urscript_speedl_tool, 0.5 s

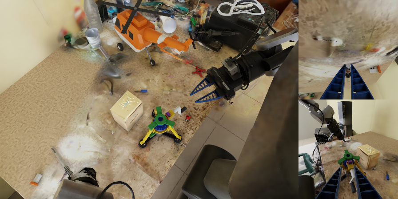R 156 532 302, -87 26 -42, -43 0 90, 26. L -265 696 67, -42 87 24, -69 -14 -71, 10. Camera 733, 0 88 48, 100 0 0

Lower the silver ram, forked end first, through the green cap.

speedl(in_tool([0.000, 0.000, 0.000, 0.00, 0.00, 0.00]), a=5) # right
rq_move(187) # right
speedl(in_tool([-0.149, -0.092, -0.107, 0.64, -0.02, 0.59]), a=5) # left
rq_move(255) # left
